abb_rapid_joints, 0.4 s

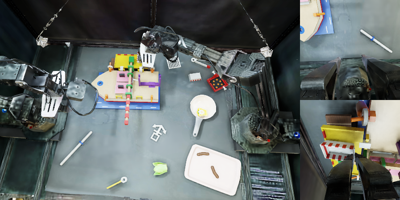R joints -30 35 -28 4 67 147, 272 47 118, 8 26 -96, -100 -4 -9, 1. L joints 0 -38 33 0 84 -1, 9 277 236, 0 -17 -99, -100 0 0, 38. Camera -208 -18 899, 35 2 -94, 6 -100 0
T_ROB_R: MoveAbsJ [-30.4,35.3,-28.3,4.0,66.8,147.1], vmax, fine, tool0;
T_ROB_R: g_MoveTo 0.9;
T_ROB_L: MoveAbsJ [-0.3,-37.7,32.9,0.3,83.6,-0.8], vmax, fine, tool0;
T_ROB_L: g_MoveTo 37.6;

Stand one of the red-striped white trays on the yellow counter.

T_ROB_R: MoveAbsJ [-30.5,34.7,-27.6,4.3,66.2,146.7], vmax, fine, tool0;
T_ROB_R: g_MoveTo 0.0;
T_ROB_L: g_MoveTo 38.0;
